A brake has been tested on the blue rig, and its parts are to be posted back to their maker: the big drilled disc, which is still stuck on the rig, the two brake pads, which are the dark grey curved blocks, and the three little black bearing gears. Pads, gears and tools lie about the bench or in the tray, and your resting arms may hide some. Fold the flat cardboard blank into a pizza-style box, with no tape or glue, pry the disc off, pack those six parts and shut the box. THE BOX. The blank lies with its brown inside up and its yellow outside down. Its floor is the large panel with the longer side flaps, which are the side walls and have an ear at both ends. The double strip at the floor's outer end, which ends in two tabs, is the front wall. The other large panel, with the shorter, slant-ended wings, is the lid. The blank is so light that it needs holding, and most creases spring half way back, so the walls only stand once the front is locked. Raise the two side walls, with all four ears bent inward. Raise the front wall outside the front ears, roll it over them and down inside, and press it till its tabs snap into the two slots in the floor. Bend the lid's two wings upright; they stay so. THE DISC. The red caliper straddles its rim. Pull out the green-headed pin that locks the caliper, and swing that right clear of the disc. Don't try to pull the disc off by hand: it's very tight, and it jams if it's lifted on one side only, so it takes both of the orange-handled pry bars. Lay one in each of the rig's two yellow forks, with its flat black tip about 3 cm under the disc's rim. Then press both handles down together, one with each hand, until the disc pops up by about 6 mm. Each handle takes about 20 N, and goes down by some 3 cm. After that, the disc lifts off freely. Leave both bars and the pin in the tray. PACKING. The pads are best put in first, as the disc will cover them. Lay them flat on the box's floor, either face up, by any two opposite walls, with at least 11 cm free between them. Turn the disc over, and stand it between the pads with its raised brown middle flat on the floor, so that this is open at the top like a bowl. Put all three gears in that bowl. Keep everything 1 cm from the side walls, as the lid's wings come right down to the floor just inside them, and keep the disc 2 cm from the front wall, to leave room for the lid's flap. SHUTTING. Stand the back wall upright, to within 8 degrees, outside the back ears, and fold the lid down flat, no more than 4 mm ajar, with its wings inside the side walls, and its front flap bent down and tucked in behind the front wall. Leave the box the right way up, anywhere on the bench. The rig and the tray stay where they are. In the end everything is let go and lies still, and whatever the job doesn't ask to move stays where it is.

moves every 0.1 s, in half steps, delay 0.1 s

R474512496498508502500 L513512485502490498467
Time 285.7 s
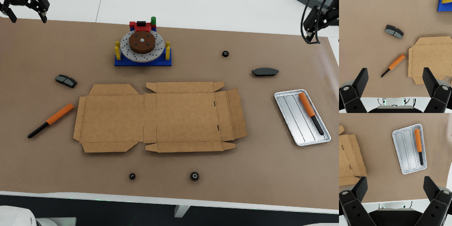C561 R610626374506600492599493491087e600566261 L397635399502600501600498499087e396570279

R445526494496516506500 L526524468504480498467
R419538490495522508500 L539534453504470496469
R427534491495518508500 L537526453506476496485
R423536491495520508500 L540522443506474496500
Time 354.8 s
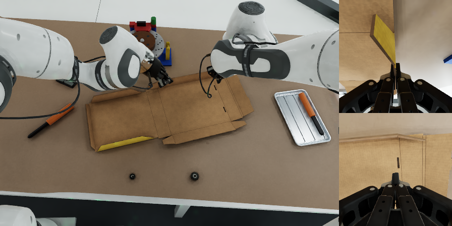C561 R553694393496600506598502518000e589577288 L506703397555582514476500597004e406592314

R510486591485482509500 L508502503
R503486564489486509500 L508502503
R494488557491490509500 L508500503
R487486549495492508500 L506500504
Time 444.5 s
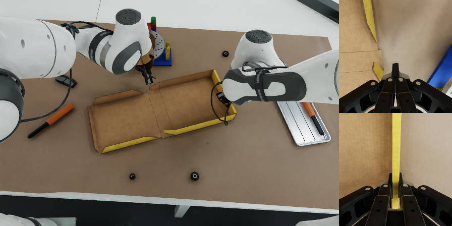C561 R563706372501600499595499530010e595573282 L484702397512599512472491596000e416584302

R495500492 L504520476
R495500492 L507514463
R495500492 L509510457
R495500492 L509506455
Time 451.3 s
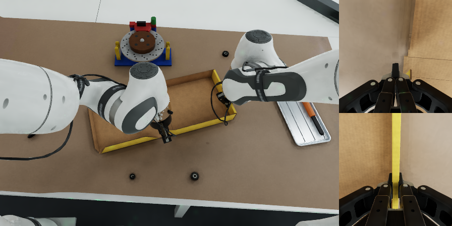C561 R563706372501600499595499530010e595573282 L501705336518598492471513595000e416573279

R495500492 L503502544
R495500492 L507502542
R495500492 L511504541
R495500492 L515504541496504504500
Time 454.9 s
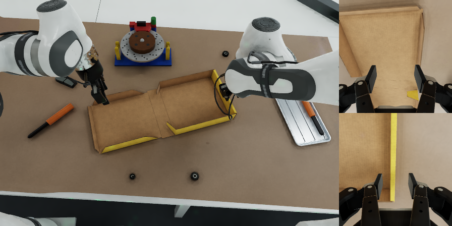C561 R564694373502600503594497533051e594569274 L447683365517598493480511597069e401568267

R534472524494474502517 L424488535503524510500
R536478526494470502500 L423494544503528512500
R540482531494466502500 L416498554501532512500
R532486528494472502500 L429502547499526510500
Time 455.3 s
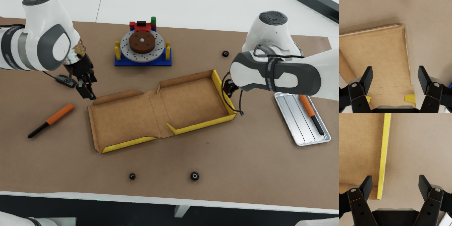C561 R569691377502600503590497544074e595569274 L436682371514599495491506599075e399568268

R534490532492470503500 L427506551499526510500
R535492536492468503500 L426508555501530512500
R541492543492464503500 L416508562501534514500
R535492538494470502500 L430506553501526512500
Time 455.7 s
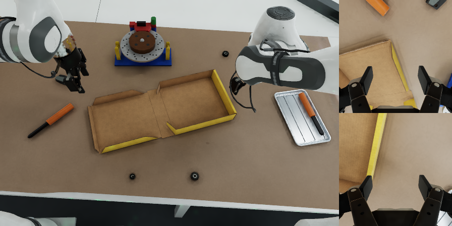C561 R573690380501600503583497556074e596570276 L427682377511599496504504600075e399569272

R537492537494470500500 L428506555501526512500
R539492537494468500500 L424506558501528512500
R545490541494464500500 L416506564501532514500
R541490535494470498500 L428506553501526512500
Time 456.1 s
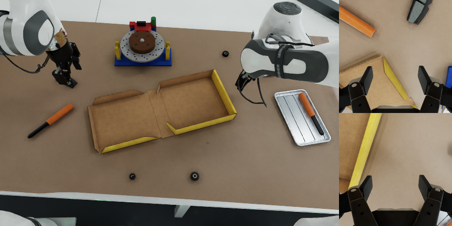C561 R578690385500600503575498566074e598571279 L418683385508600498517501598075e399570277

R543492539494468498500 L426514555501526512500
R545492541494466498500 L424520558501528512500
R547492545494460498500 L416526564503532514500
R541492535494470500500 L432522555503524512500
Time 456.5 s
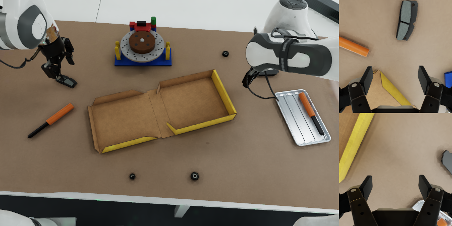C561 R584690390500600503563498578074e600573282 L407685392505600499532499595075e398572283

R547492541494466500500 L443542548503520510500
R553492546494460498500 L453562541501516510500
R549490543494462498500 L462562533501514510500
R558490550494458498500 L470564524499510510500
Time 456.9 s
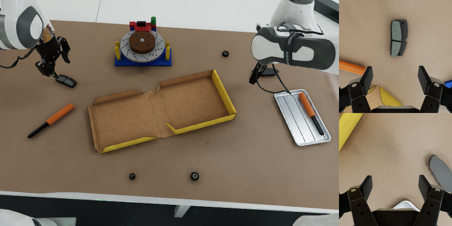C561 R589690395500600503552498585074e602575286 L402690397504600500538498592075e398574288

R562490558494452500500 L475560520499508508500
R571490565494446500500 L479540516499506508500
R577490569494444500500 L481522513501504508500
R579496571494442500500 L481508511501504508500
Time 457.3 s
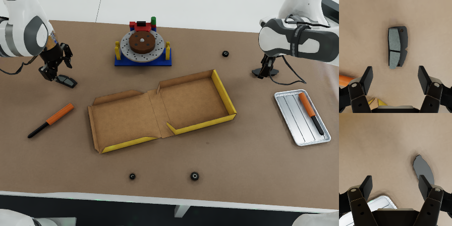C561 R596689402500600503532497595074e605578290 L401699398503600500540499591075e398576293

R575500569494444500500 L483500509501504508500
R556500552496458500500 L483498509501504508500
R543512543496466500500 L482498507501504508500
R534518532496472500500 L484498507500502506500
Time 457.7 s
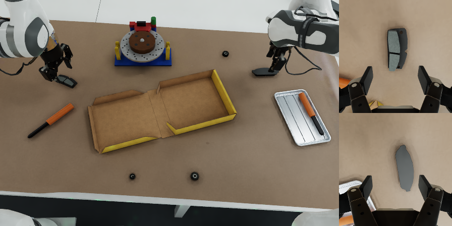C561 R606690411500600503510497599074e609582296 L400699399502600500541499591075e398576294

R530522526494474500500 L490500505
R528520524496478500500 L496502504
R525514520496482500500 L502504502
R523510516496488500500 L504504502
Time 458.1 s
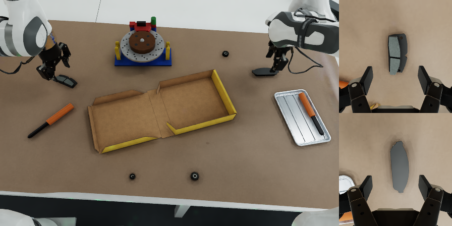C561 R609695414500600502499498600074e611586300 L398699400500600501542499591075e398577294

R519508513498490500500 L504502500
R517508511498492500500
R517508509498492500500
R517510511498492500500
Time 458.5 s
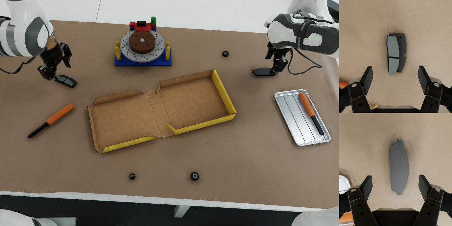C561 R609698414500600500498500600074e612588302 L398699400500600501543500591075e398577295

R515508513500492502500
R515504513500492502500
R515498513500494502500
R517494513500494500500
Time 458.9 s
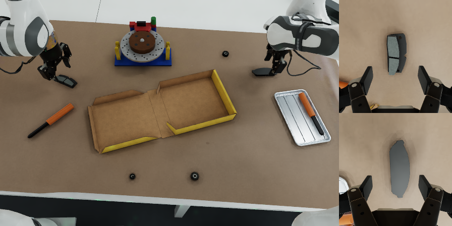C561 R609699414500600500498500600074e612588303 L398699400500600501542499591075e398577295

R517492513500494500500
R517492513500494500500
R515494509
R508496505
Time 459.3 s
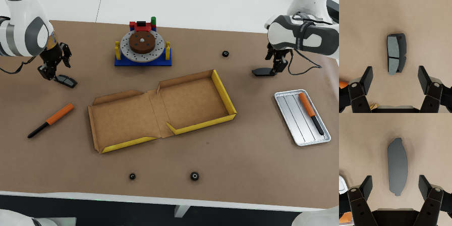C561 R611699415500600501496499600074e613589303 L398699400500600501542499591075e398577295

hold
R496498496
R494498494
R496498496
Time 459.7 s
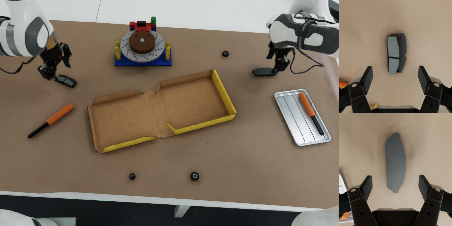C561 R611699416500600500495500600074e613589303 L398699400500600501542500591075e398577295

R498498496
hold
hold
hold
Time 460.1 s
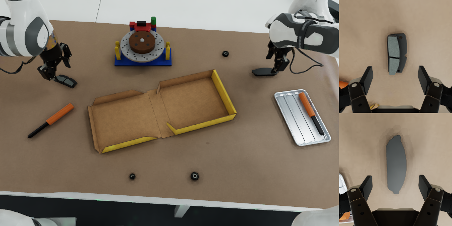C561 R611699415500600500495500600074e613590304 L398699400500600500542500591075e398577295

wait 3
R500516498 L500522500
R498532500 L500546500
R498548500 L500562500
R498558502 L500576502
R496556506 L502564506
R497552510 L503546508
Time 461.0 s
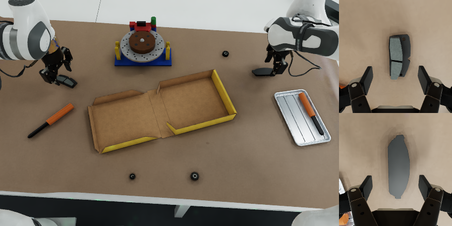C561 R611704415500600498494502600074e614591305 L398705399499600499542501591075e398578297

R499534510506502500500 L503528508
R499520510506504500500 L503516508
R501508508506504500500 L503512510
R501504508506504498500 L502512506
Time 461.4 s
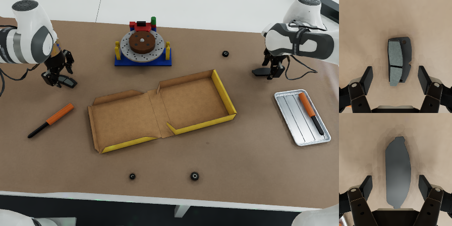C561 R611709415499600498493502600074e615594307 L398708399499600500542501591075e399579299

R500502506504504498500 L502512502
R500504506504504498500 L502510500
R500504504504504498460 L500506500500500498460
R502504502504502498460 L500502500500500498460
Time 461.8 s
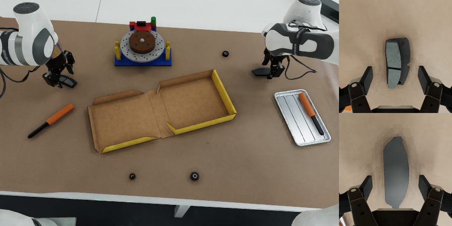C561 R611709416499600499494501600074e615594307 L398709400499600500542500591074e399580299

R500504498502502498460 L500498500500500498460
R500502496500500498460 L500498502500500498460
R500498496500500500460 L502498502500500498460
R500498496500500500462 L502498500498500498466
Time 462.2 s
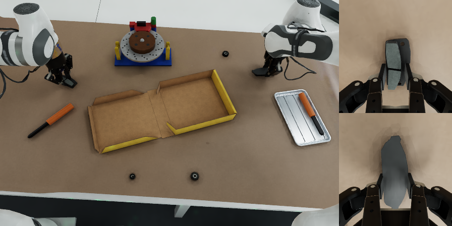C561 R611709416500600501495499600038e614594307 L398709400499600501542500591028e399580300

R500498496500500500462 L500498498498500498477
R500498496500500500462 L502500498498500498479
R500498496 L502500498498500498479
R500498496 L502500498498502500479
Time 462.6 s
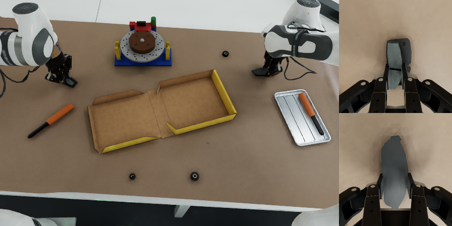C561 R611709416500600501495499600038e614594307 L398709400500600501541499591021e399580300

R500498496
R500498496
hold
hold
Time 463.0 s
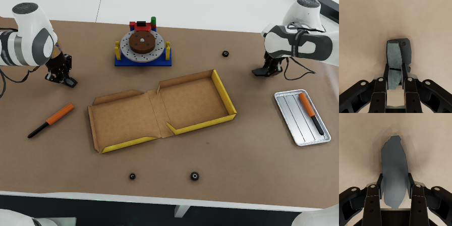C561 R611709416500600501495499600038e614593307 L398709400500600501542499591021e399580300

R500452496 L502452498
R500408496 L500406500
R493376490498510500490 L506362498500502500490
R485356485500522500490 L510330495504504500490
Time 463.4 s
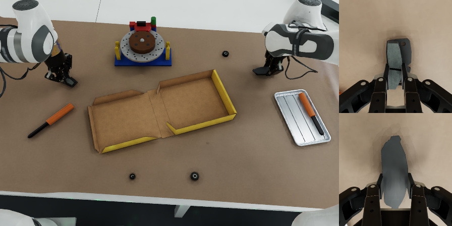C561 R611706416501600501495499600038e614592305 L399706400500600498542502591021e399579298

R475380480500532502490 L529348478506512502490
R466414476500538504490 L547380463506518502490
R466452474500534504490 L551420456504520504490
R468476474500532504490 L559456450504524504490
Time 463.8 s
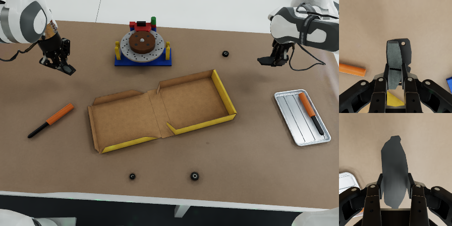C561 R609689413503600502513497599038e610584298 L406685398502600498549500587021e399574289

R472486478500532504490 L562478445504526506490
R475484482500534506490 L566488441504528506490
R479482489502526506490 L545486451506522506490
R479480491504526504490 L545484453508524505490
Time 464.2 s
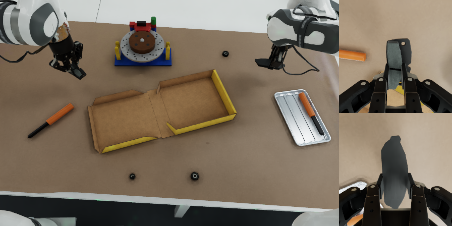C561 R606689409504600501526498596038e608582296 L417685392503600497558501581021e400572285

R477480492504528504490 L545480455508526505490
R473482490504530504490 L555480452510528505490
R477482494504524504490 L541482461510522505490
R477482494506524504490 L545482461510522505490
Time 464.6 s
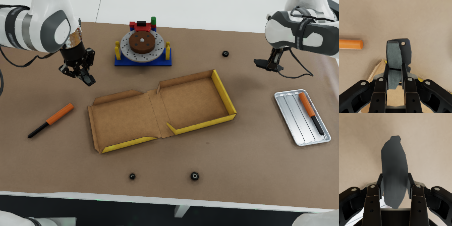C561 R604688407505600501540497592038e607580294 L427685386502600495568502573021e401571282

R475482492506528504490 L547484459512524505490
R473482490506532504490 L557484456512528505490
R477482492504524506490 L542484465512522505490
R475480492504524506490 L546482467512522505490
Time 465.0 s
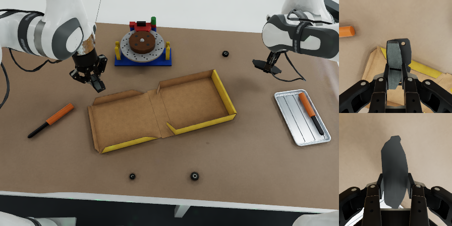C561 R602688404506600502552496585038e605579292 L437685380502600495576502565021e403571279

R475480494504526504490 L550484468512524505490
R473482492506530504490 L560484466512526503490
R476482496506524504490 L544484475512520503490
R475482494506524504490 L549486479512518503490
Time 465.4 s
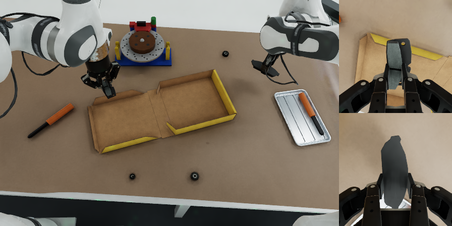C561 R599688402506600502563495578038e604578290 L448685374502600494583502555021e404570277

R475482492504528504490 L553486482512518503490
R473482492504530504490 L565488483514520503490
R476482496504524504490 L551490490512516503490
R476482496504524504490 L558492498512514503490
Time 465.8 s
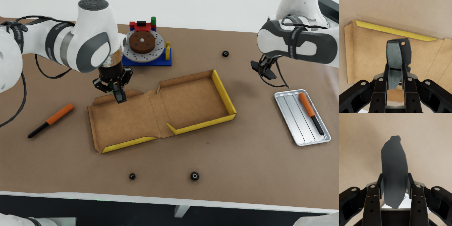C561 R597688399507600502573493568038e603576289 L458685370501600495588501548021e406570277

R475482494506526504490 L563496506512512503490
R473480492506530504490 L577500511512512503490
R476480496506524504490 L563500518510510503490
R475480494504524504490 L572504523510506503490
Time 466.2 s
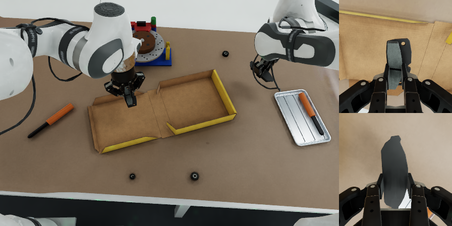C561 R595688397508600502581492557038e601575287 L468685366501600496592500540021e408571277

R473480494504526504490 L576506529510504503490
R471482492506530504490 L588506530510504503490
R476482496504524504490 L572504529510502503490
R473482494504524504490 L576504529508502503490
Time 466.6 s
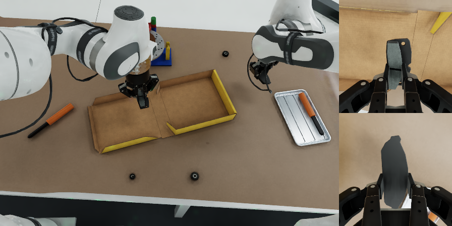C561 R592688395509600502589491546038e600574285 L479686366501600496593500536021e411573281

R473480494504526504490 L578504529508504503490
R471480492506530504490 L588502528508504503490
R475480494504524504490 L570500525508502503490
R480482499504514504490 L572506523508502505490
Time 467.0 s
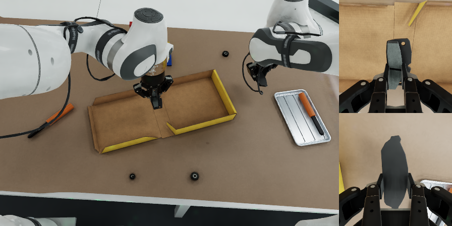C561 R590688392510599502594490533038e599574284 L491688367502600497595499532021e416576287

R486482505504506504490 L574514523508502505490
R489482509 L576516523508502505490
R489482513 L564530522506502506490
R489482513 L546538523506500506490
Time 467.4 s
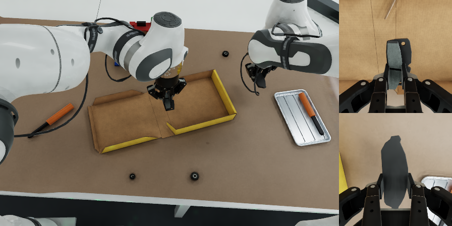C561 R589688391510599502595490529038e599573283 L502691367502600497596499529021e421580292

R489484511 L530540524506498506490
R491488509 L520534525508498503490
R495492508 L516522525510496503490
R496498506 L512514525512496501490
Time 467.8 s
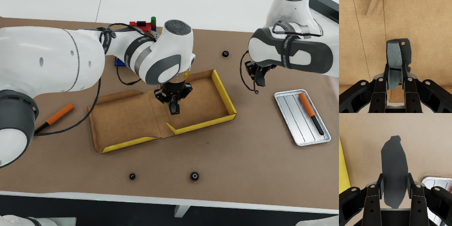C561 R588685392509600503596490528038e599573282 L507699367500600495596501527021e425584297

R500500506 L510510523512496501490
R500502504 L510510523512496501490
R500504502 L508510522512496501490
R500504502 L508512522512496501490
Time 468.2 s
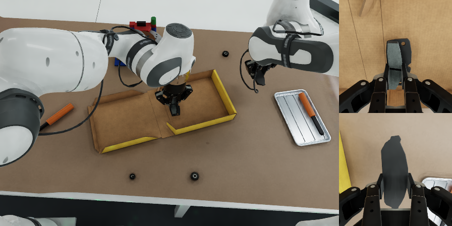C561 R588685392509600504596491528038e598572282 L507701367500600495596501527021e426585298

R500504502 L508512522512496501490
R500504502 L508508522512496501490
R500504502 L506502522512496501490
R500504502 L506498522512498501490
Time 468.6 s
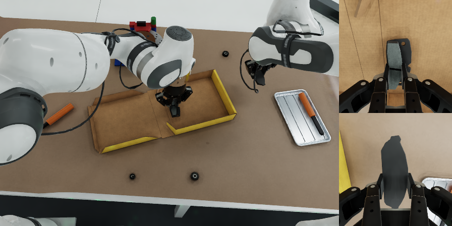C561 R588685392509600504595491528038e598573282 L507703367500600494596501527021e426586299

R500504502 L506494522514498501490
R500504502 L506492522514498501490
L506494522512496501490
L503494516510496501490
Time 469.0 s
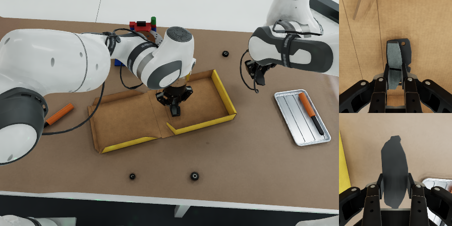C561 R588685393509600504595491529038e599573282 L508703368500600497596501527021e426586299

L501496510506498502490
L498496506
L496496504
L496496502
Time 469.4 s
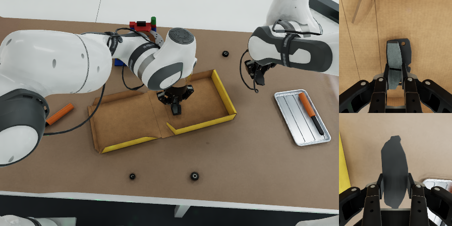C561 R588686393508600503595491529038e599573283 L508703369500600500596500528021e427586299

L498496502
hold
hold
hold
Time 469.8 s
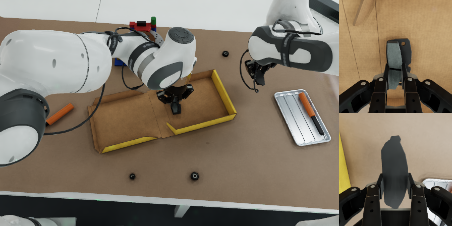C561 R588686393508600503595491529038e599573283 L508703370500600500596500529021e427586299

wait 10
L496510496
L492520495
L490528495
L488536495
L492532499
L496526502
L500520504
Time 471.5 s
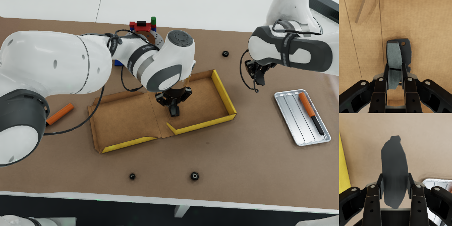C561 R588686393508600503595491529038e599573283 L506705369498600499596502528021e427586299

L502518506
L502516506502500496516
L502516506502500496516
L500516506502500498516
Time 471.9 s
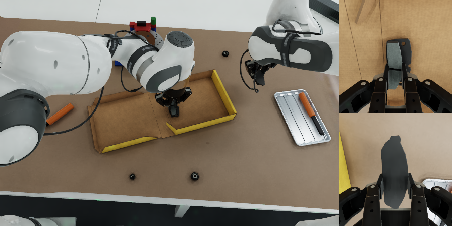C561 R588686393508600503595491529038e599573283 L507706369499600500596501528024e427586299

L500514504500500498509
L500512502
L500510500
L500506500
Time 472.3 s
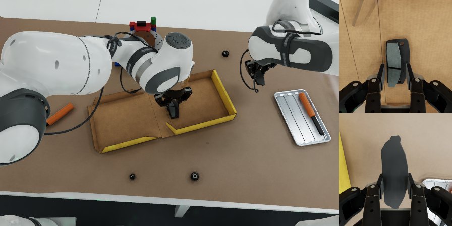C561 R588686393508600503595491529038e599573283 L507707369500600500596500528037e427586299

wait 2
L502498498
L502496498
L502468498
L502440498
L500410500
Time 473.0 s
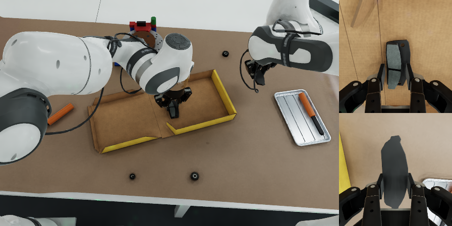C561 R588685393508600503595491529038e599573282 L507707370500600500596500529037e427586299

L492390497
L470386498500494500463
L450394502500490498463
L448422498498490498464
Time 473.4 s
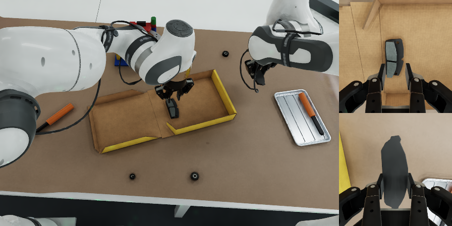C561 R588685393509600503595491529038e599573282 L507695372501600503596498530027e424583296

R471502490 L430446497498486496480
R442502480 L418464498498484496500
R416502472 L406470503498480494500
R428500475 L426474499500484494500
